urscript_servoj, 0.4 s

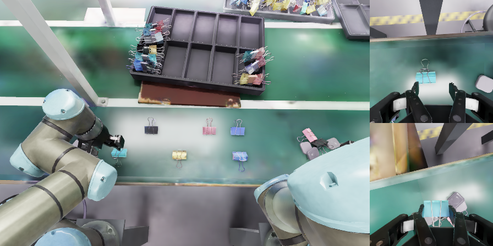R joints 25 -104 139 -127 -82 -51, 292 -525 94, 13 5 -99, 22 97 8, 52. L joints 64 -106 146 -131 -91 -22, 317 296 63, 1 -2 -100, 6 100 -2, 65. Camera 81 18 777, 43 1 -90, 2 -100 0
servoj([0.4335, -1.8075, 2.4227, -2.2133, -1.4336, -0.8900]) # right
rq_move(104) # right
servoj([1.1164, -1.8560, 2.5414, -2.2901, -1.5856, -0.3788]) # left
rq_move(66) # left

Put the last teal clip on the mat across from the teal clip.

rq_move(220) # right
servoj([1.3392, -1.7859, 2.5375, -2.4050, -1.6224, 0.0166]) # left
rq_move(64) # left
